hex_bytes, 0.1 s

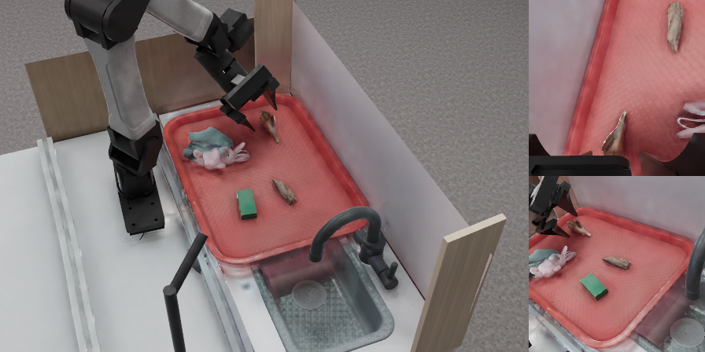R -5 866 1031, 62 77 -18, -71 45 -54, 60. Camera 904, 0 71 70, 100 0 0

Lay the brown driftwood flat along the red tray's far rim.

8908137C77A47DA7E714C
